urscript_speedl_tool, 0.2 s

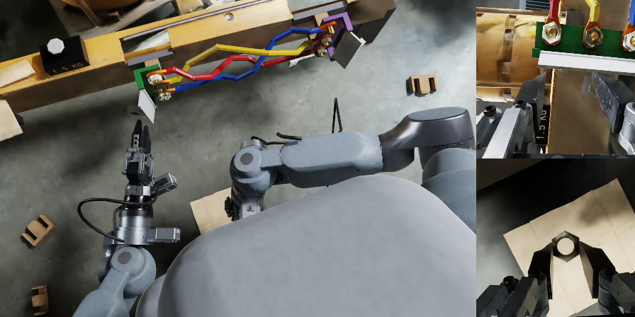R 5 1133 34, -9 95 -31, -100 -8 6, 25. L -202 880 222, 2 4 100, 11 99 -4, 42. Camera 1206, 0 98 17, 100 0 0

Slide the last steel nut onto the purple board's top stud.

speedl(in_tool([-0.071, -0.051, -0.086, -0.32, -0.22, 0.10]), a=5) # right
rq_move(255) # right
speedl(in_tool([-0.031, 0.036, -0.088, -0.09, -0.12, -0.17]), a=5) # left
rq_move(150) # left
